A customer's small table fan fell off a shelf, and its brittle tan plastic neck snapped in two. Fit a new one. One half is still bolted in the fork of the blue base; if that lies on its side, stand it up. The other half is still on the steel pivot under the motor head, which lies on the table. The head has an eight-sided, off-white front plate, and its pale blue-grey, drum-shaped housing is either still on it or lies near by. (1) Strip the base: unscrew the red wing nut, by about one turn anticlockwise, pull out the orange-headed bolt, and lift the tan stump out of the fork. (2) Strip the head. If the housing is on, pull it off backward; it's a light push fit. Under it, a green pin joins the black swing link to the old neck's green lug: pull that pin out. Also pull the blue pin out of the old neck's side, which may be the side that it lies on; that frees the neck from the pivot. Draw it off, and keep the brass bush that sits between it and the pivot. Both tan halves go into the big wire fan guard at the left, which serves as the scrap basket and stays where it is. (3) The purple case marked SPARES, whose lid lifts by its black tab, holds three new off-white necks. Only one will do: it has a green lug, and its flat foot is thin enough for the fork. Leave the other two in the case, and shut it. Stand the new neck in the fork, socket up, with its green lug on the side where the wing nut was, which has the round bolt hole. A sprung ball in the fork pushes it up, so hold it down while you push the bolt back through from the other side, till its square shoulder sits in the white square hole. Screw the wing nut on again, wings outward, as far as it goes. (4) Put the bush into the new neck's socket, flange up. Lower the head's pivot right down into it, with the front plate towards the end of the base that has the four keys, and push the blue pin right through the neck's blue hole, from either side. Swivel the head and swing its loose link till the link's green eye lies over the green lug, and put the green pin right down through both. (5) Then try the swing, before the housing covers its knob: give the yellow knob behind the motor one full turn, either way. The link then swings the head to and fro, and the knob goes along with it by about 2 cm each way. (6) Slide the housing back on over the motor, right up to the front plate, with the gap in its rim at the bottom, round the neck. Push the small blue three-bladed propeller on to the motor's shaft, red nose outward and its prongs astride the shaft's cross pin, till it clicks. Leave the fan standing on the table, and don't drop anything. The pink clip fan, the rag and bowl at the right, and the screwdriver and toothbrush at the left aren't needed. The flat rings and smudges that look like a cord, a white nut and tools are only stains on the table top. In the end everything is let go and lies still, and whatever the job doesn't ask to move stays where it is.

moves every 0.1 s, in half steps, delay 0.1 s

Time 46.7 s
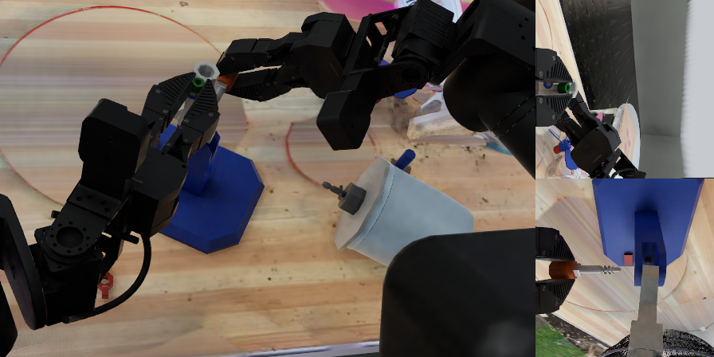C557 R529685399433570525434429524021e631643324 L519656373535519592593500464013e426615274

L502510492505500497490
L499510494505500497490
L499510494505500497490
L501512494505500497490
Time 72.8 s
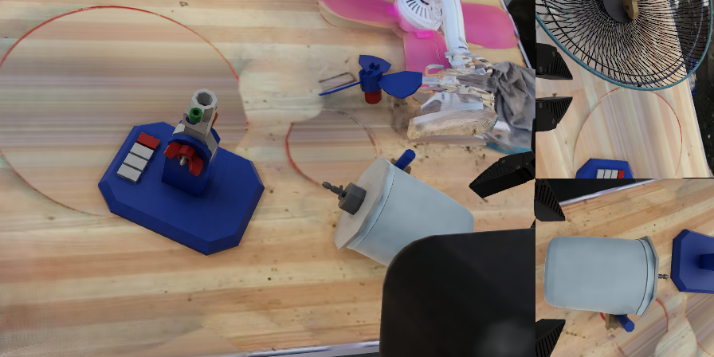C557 R604693355454588510528503596107e673638276 L453668354502586552599503491021e420602245

R512508501496506499500 L487492475
R505502503 L496490456
R505500505 L500488447
R503498505 L500490445
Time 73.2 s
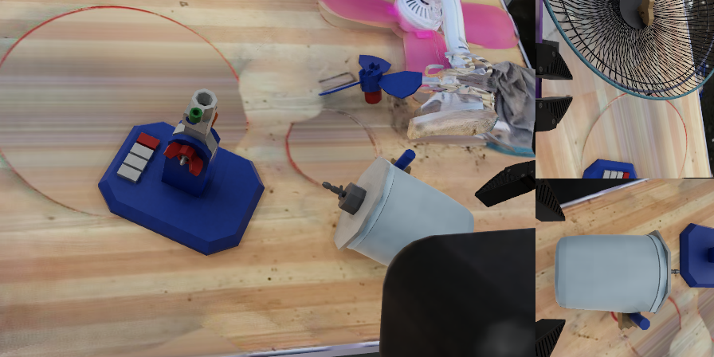C557 R606695355455589509531506595107e673638276 L450668347503587550600500494021e420603239

R503500503 L498492444
R504500501 L499498442
R504500501 L497502440
R503500503 L499514434
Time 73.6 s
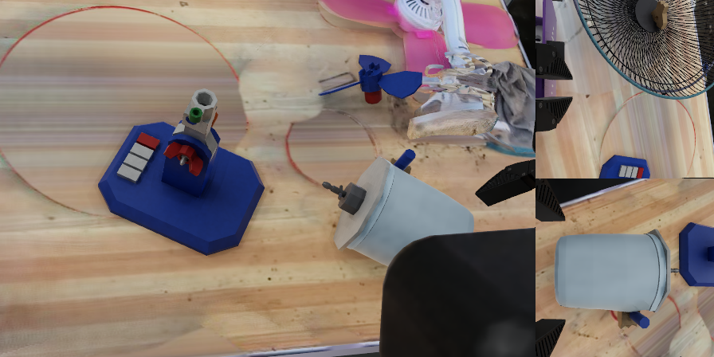C557 R606695355455589509531506595107e673638276 L449667335503587550600500494021e423606227

R503500503 L498524428e537536420
R503500503 L500538428e543542420
R503500503 L503544435
R503500503 L503556441
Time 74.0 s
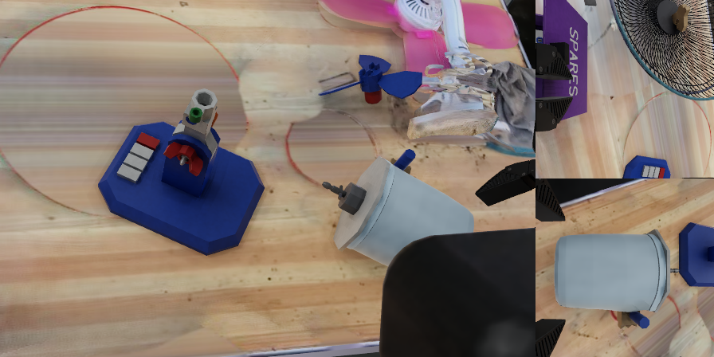C557 R606695355455589509531506595107e673638276 L448673322503587550600500494021e430612212

L504564448
L507570461
L510576467
L512564476
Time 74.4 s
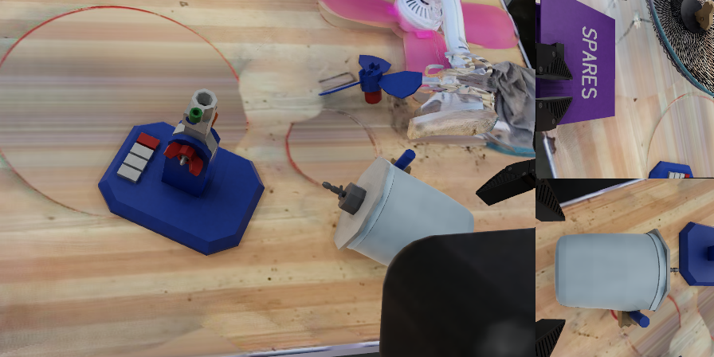C557 R606695355455589509532506595107e673638276 L446686313502586551600501494021e438616201

L512550484
L508534494
L503526495
L502512498
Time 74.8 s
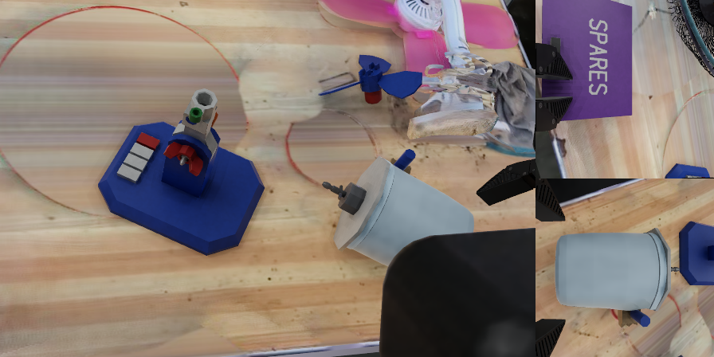C557 R606695355455589509532506595107e673638276 L447695310503586550600500493021e440617199

L502506498
L501506496
L501506496
L501506496
L501506496
L501506496
L501506496
L501506496
L501506496
L501506494
L501506496
L501506496
R496514501 L501506494
R489528502 L501506494
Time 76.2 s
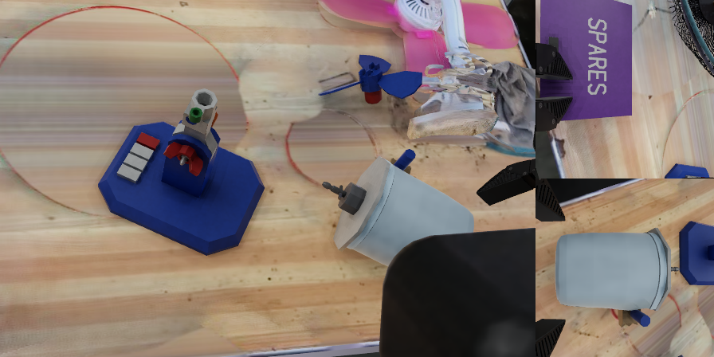C557 R606695355455589509532506595107e673638276 L447695311503586551600500493021e440617198

R479542501 L501506496
R475550502 L501506496
R479540501 L501506494
R484528500 L501506494
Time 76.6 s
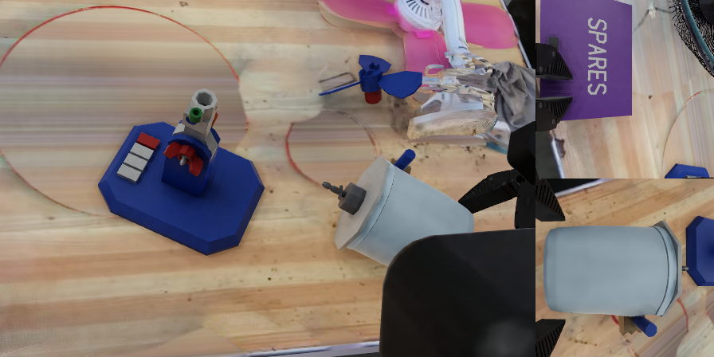C557 R603703356455589509532506595107e671641277 L447695311503586551600500493021e440617198

R491512504500500500478 L501506496
R496504501500500500478 L501506496
R500500502500500500481 L501506494
R498502500500500500490 L501506494
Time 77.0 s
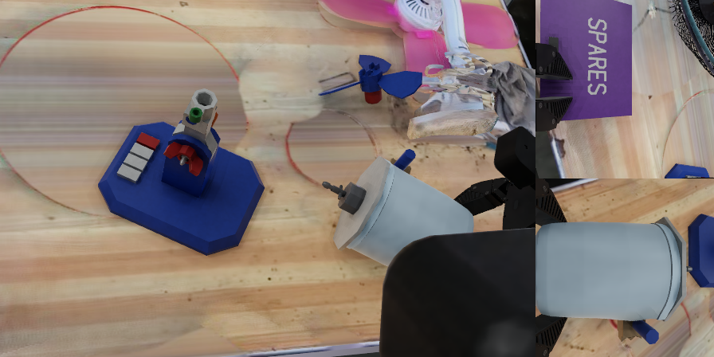C557 R601706356456589509532506595096e670642277 L447695311503586551600500493021e440617198

R498500500500500500490 L501506496
R498500500500500500490 L501506496
L501506494
L501506494
L501506496
L501506496
L501506494
L501506494
L501506496
L501506496
L501506494
L501506494
L501506496
L501506496
L501506494
R490500490 L503492495
R480500481500498500490 L503478495
R469500472 L517460506507506506500
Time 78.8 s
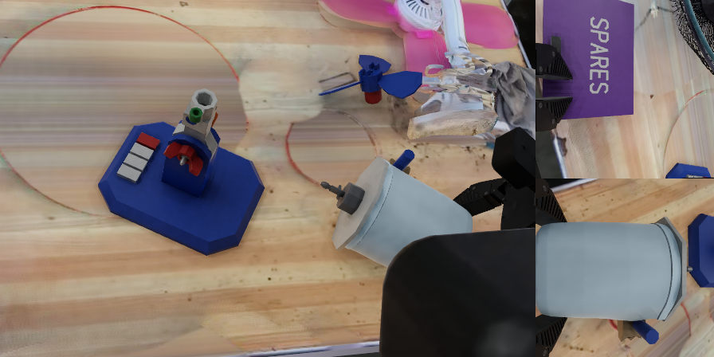C557 R600706355456589509532506595096e670643277 L448694310504587550600499493021e441617198

R465498472500496500490 L531450517513514513500
R464498469 L577470530527532525500
R466496470 L609494543540544534500
R465496472500496502490 L650512536540552532500
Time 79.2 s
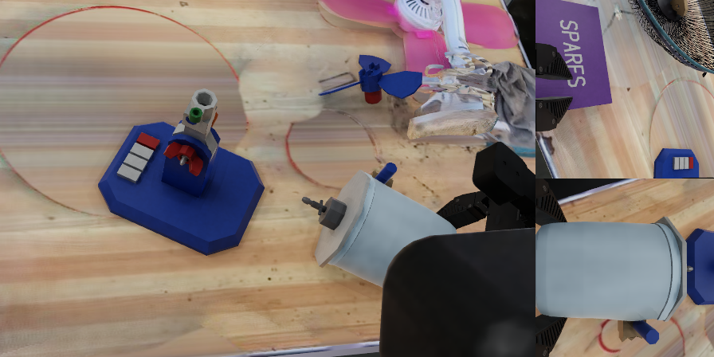C557 R594706350456590509531506595096e669644277 L454687316498578562596519480021e441616197

R465496474 L652516535540554534500
R467496476 L649520530538554531500
R465494476500496500490 L637522527536550531500
R467494476 L614520524530542529500
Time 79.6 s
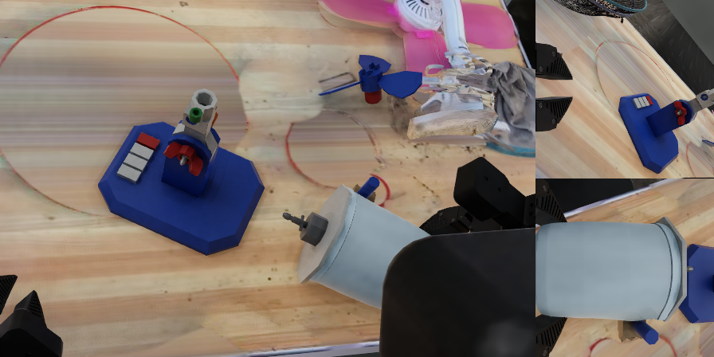C557 R588706344456590507529506595096e667646277 L482688326506555583574553459021e432612210

R468494478 L599514525527538527500
R480494489 L586510526527536527510
R490494498 L580510526526536529510e499470764
R499494506 L605510532534544532521e543514717
